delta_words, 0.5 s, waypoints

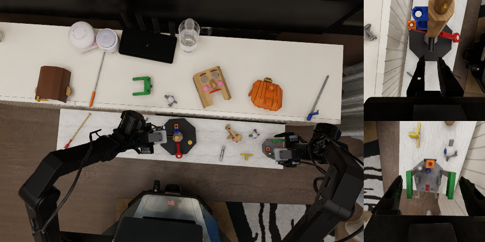R 368 876 -66, -42 91 -2, -6 -1 100, 92. L -87 840 -18, 58 81 6, 9 1 -100, 22. Camera 870, -1 100 5, 100 1 0

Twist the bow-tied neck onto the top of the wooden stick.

R left 5 down 10 near 1 tipaway 0 close 41 L right 0 close 1
